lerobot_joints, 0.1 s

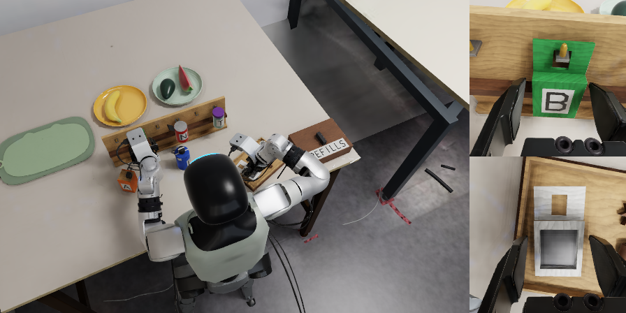R joints -19 -64 16 -22 76 79 -6, 239 -190 24, 30 21 -93, 54 -84 -1, 54. L joints -29 13 -6 -8 -28 52 28, 423 120 103, 93 3 -36, 3 -100 -1, 56. Camera -331 101 1104, 49 -21 -84, -38 -93 1
{"right_j1.pos": -19.4, "right_j2.pos": -63.6, "right_j3.pos": 15.7, "right_j4.pos": -22.5, "right_j5.pos": 76.2, "right_j6.pos": 79.4, "right_j7.pos": -5.7, "right_grip.pos": 66, "left_j1.pos": -28.7, "left_j2.pos": 12.6, "left_j3.pos": -6.2, "left_j4.pos": -8.3, "left_j5.pos": -28.0, "left_j6.pos": 51.9, "left_j7.pos": 28.3, "left_grip.pos": 68}

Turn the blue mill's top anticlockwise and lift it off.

{"right_j1.pos": -22.4, "right_j2.pos": -64.5, "right_j3.pos": 11.0, "right_j4.pos": -23.8, "right_j5.pos": 84.3, "right_j6.pos": 83.6, "right_j7.pos": -9.2, "right_grip.pos": 66, "left_j1.pos": -23.8, "left_j2.pos": 11.4, "left_j3.pos": -4.4, "left_j4.pos": -22.3, "left_j5.pos": -31.3, "left_j6.pos": 61.1, "left_j7.pos": 33.2, "left_grip.pos": 69}
